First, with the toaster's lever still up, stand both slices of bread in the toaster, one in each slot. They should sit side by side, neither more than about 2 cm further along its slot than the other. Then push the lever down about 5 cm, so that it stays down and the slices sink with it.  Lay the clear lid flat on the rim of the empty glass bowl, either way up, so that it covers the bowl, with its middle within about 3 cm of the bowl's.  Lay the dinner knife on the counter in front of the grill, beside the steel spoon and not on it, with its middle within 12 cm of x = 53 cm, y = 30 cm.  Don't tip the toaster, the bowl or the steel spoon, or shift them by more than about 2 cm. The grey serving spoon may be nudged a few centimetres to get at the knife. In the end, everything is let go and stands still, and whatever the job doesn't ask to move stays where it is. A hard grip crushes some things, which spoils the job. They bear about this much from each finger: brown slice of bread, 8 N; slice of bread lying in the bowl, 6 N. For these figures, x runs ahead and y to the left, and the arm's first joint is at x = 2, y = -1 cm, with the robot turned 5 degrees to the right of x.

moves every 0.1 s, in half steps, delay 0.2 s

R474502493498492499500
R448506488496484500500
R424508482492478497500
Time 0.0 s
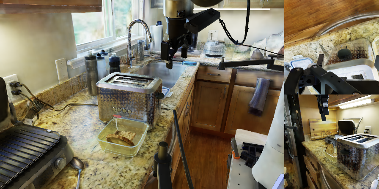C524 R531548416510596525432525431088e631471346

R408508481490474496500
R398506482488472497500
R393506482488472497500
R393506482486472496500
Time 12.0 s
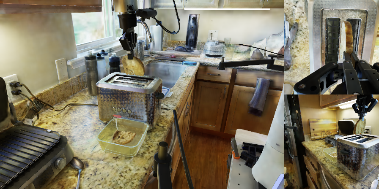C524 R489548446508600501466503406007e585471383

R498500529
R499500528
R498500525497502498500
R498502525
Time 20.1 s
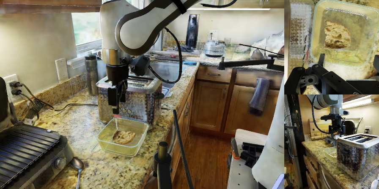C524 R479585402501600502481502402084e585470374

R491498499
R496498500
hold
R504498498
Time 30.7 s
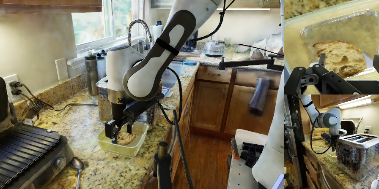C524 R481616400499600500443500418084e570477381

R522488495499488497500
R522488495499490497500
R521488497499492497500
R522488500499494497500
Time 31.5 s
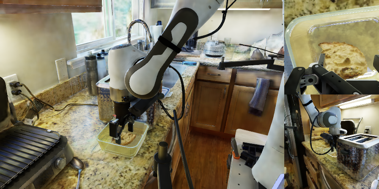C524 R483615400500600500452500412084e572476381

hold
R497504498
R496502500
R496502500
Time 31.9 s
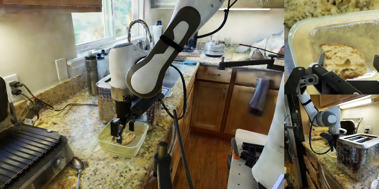C524 R484615400501600500452500412084e573476381

R496502500
R496502500
R496502500
R496502500
R496502500
R501504506507498497500
R507506512512496493500
R507512512513494494500
R505518510513498494500
R502524508509500496500
R501530506507502497500
R498530506
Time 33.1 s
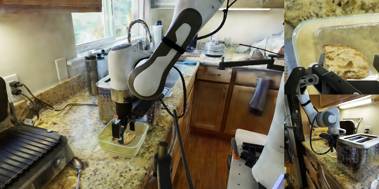C524 R485616401503600504455505411084e573476381

R494530506
R491526506
R487522506
R485516505502502504495
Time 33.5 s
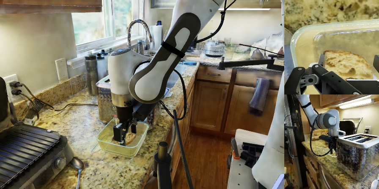C524 R487619401505600505456506411084e571477381

R483510501501504506495
R481506497498504506500
R479502492497504508500
R479502492496504507500
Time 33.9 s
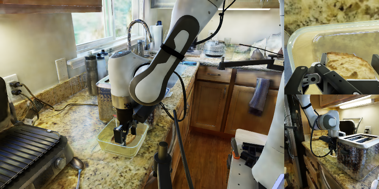C524 R487620400505600504456506411079e570478382

R480502487493506507500
R479500482492504509500
R481500485493502507500
R484502492496502507500
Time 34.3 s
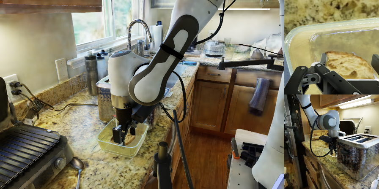C524 R486620399504600503454504411079e570478382

R488502497497500505500
R488502500497500505500
R488502500
R488502500
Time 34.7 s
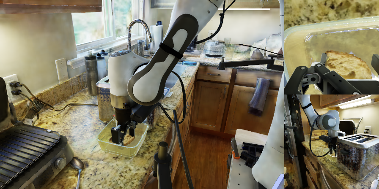C524 R485620398503600501453503412079e570478382

R491504499
R494504498
R497504498
R498504499
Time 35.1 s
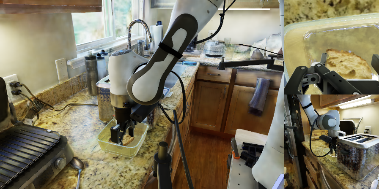C524 R484620398501600500453501412079e570478382

hold
hold
hold
R496502502500500500506
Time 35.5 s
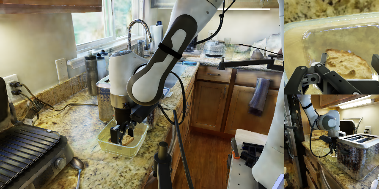C524 R484620398501600500453500412079e570478382

R491502506500500500506
R485502509500498500505
R481502511
R481502511
R484500511501496498500
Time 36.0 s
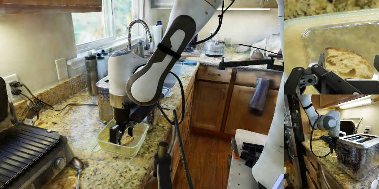C524 R482620399500600500454500411085e569478383

R484500511
R485500512501494498500
R491498511
R497498508
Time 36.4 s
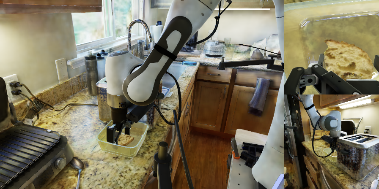C524 R479621399499600500455499411085e568480384

R501498506
R504498505
R504498505
R505498503
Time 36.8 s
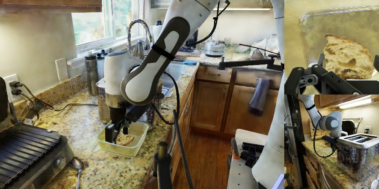C524 R478621400499600499456499410085e567480384

R505498503
R504498505
R502498504
R502498504
hold
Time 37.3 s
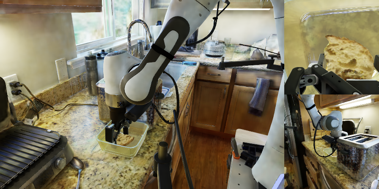C524 R478621400500600499456499410085e567480384

hold
hold
R502500501501500498487
R502500501500502500487
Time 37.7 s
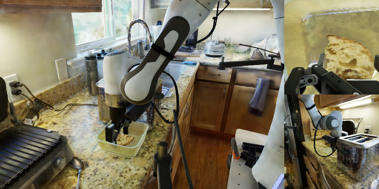C524 R478621400500600500457500410085e567480384

R499500502500502500489
hold
hold
hold
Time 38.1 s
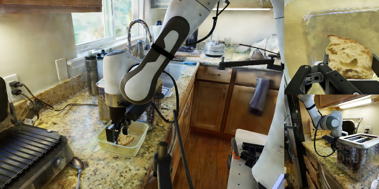C524 R479621401501600500457500410072e567480384

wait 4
R500460500
R500420500
R501382498503494495500
R504354493505486489500
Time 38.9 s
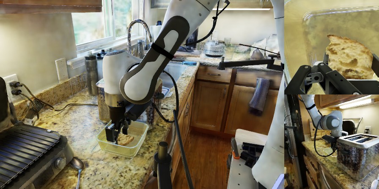C524 R478619401501600500456501410072e568480384

R509356487507474481500
R510370485510464473500
R508392488512458467500
R504410490513454465500
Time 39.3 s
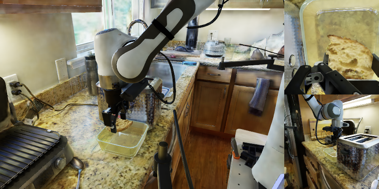C524 R478601402508600504461507408072e573476380

R498418492511454464500
R494422494511454464500
R490426496511454464500
R488430497510452462500
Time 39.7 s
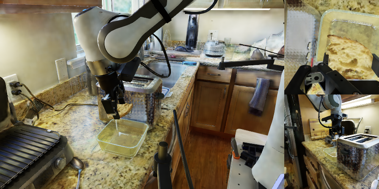C524 R481586401524596514482519403072e574475377

R488436504510452462500
R486440510510454462500
R485446519510454462500
R488448526509454460500
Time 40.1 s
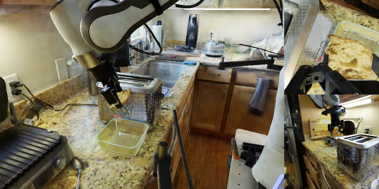C524 R481575402537588528507528404072e570477376

R490456534509454460500
R491460540509454460500
R492466550509454460500
R495472556509454460500
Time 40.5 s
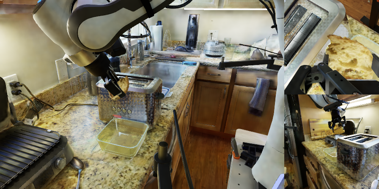C524 R482567408546578543532531411072e565480375

R495476563509454460500
R497478567509454460500
R501480569510454459500
R504480571510454459500
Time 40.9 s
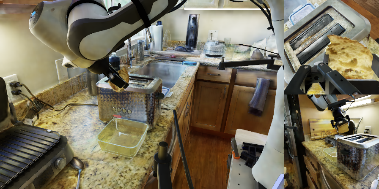C524 R482562419549565558555529422072e562482376

R510482573511454457500
R511484571510456459500
R508492548505466470500
R509498541504466472500
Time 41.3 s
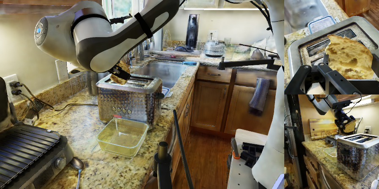C524 R482559431547550572574522437072e561483376

R509498539503466473500
R509500539502466475500
R510500525498472480500
R511502519499474483500
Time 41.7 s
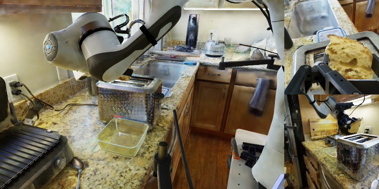C524 R483558439544540581584514448072e561483377

R512502515498476485500
R510504514498478485500
R510506514497478486500
R510506514497478486500
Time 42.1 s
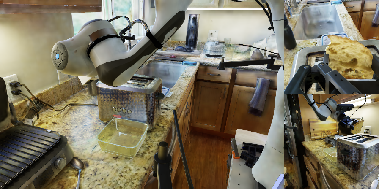C524 R484559443540534585589508455072e562482377

R510506514497478486500
R511506512499480487500
R510504504496484491500
R507502500495486492500
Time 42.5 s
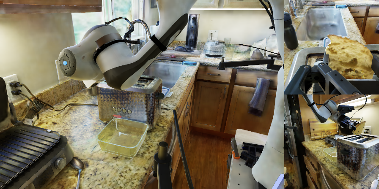C524 R485560446536531588592504461072e563481377

R505500496494488494500
R503498495494490494500
R503500495493490496500
R503500495493490496500
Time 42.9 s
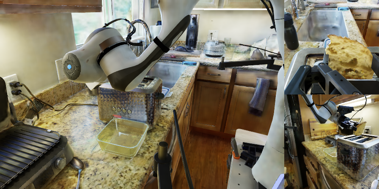C524 R485560447535529589593503463072e564481377

R505498496495492497500
R504498498497494498500
R503498499
hold
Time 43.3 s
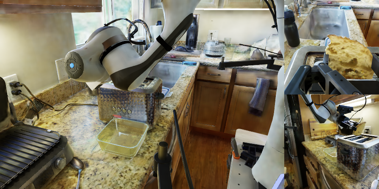C524 R486560446532531589594500466072e566479377

hold
R497504501
R497502501
R497502501
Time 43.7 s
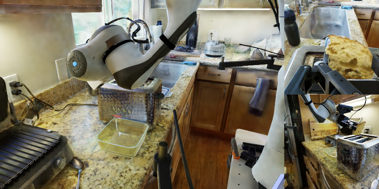C524 R486560446531531590595500467072e567479376

R497502501
R497522501
R496540502502504501500
R496554500496504502500
R494564498491504506500
R492556495478504512500
R494546491465506518500
R499534487454506520500
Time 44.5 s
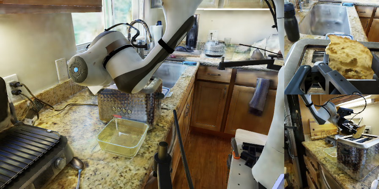C524 R486566446530534589595498468072e566480377

R501520484449506520500
R503510481447504520500
R503508476447504520500
R506512473448504519500
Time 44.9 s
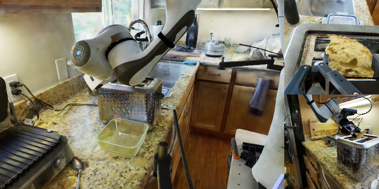C524 R484572447527554580595500467072e569478379

R508514472448502519500
R507518471446502518500
R507518471446502518500
R506518473446502518500
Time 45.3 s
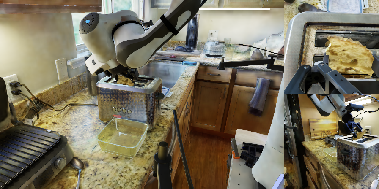C524 R484574446522575563594501467072e575475380

R503518473448500519500
R503518473448500519500
R502518475448500519500
R502522475445500519500
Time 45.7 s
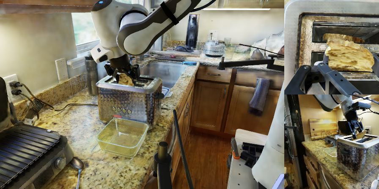C524 R484576445514590541594501466072e580473382

R499524476445500519500
R498530477453500518500
R497534479460500515500
R495538478470500509500
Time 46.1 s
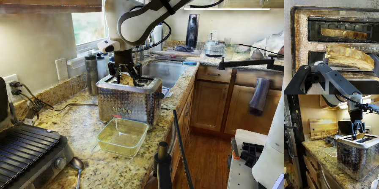C524 R484578444505598517594501466072e582473384

R494542480477500507500
R492536483483500504509
R492528483487502501509
R489520484489502502507
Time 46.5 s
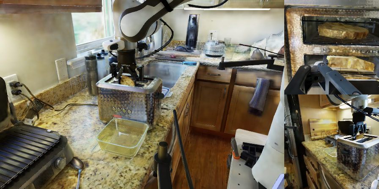C524 R485581443500600505594502466073e582473386

R489514484492502502500
R489510484492500502500
R489510484492500502500
R490510486492500502500
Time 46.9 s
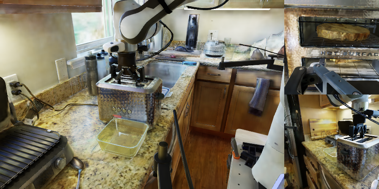C524 R485583443500600504594501466081e581474386

R492506490
R493504496
R496500500
R494468501
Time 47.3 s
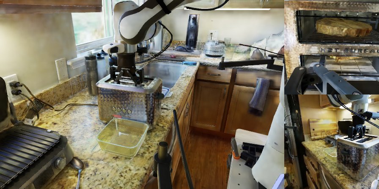C524 R485584441500600501594500466081e581474387

R496438502
R500416500500506500468
R508402498501512498468
R516418494500526496471
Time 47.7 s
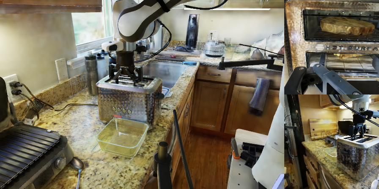C524 R483581442498600500594502465080e581474387

R517440492500542496481
R518462490500554496491
R518476490499558494500
R518480490499560494500
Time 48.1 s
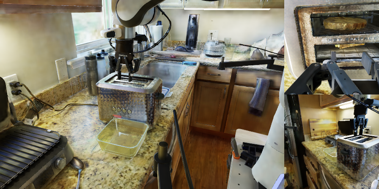C524 R482571442497600501589503455049e583472385

R517478492499560494500
R517476492500562496500
R517474492500562496500
R517472492500562496500
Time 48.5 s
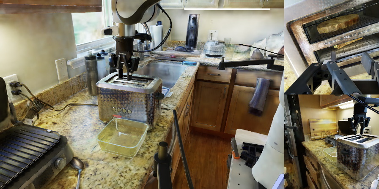C524 R482569442498600500574502433049e584472384

R517472492500562496500
R519472493500562496500
R519472493500562496500
R519472493500562496500
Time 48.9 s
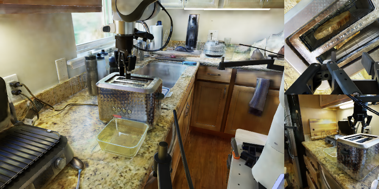C524 R482567442498600500552501415049e584472384

R518472490500562496500
R518474490500562496500
R518474490500562496500
R520474491500562496500
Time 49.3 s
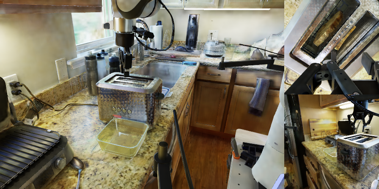C524 R482565442498600501526501403049e585472383

R520474491499564494500
R520474491499564494500
R519474493499562494500
R517478492500546496500
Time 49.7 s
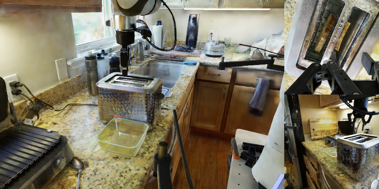C524 R483563441498600500497500400049e585471383

R517482492502530494500
R517486492502518494500
R517486492502512494500
R519488493502508494500
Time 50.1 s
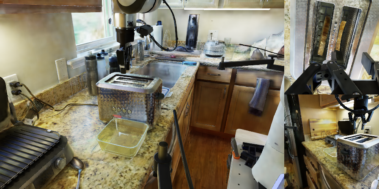C524 R482561441498600500478500402049e586471382

R518488495502508494500
R517488496502506497500
R511492498
R509496501
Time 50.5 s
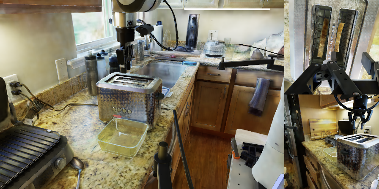C524 R483560441499600500475500403049e586471382

R506502502
R506506502
R503506502
R503506502
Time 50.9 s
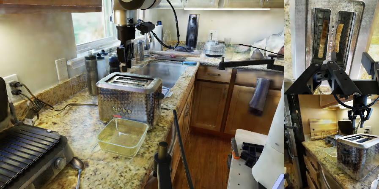C524 R484559440499600500473500404049e587471381

R502504501
hold
hold
hold
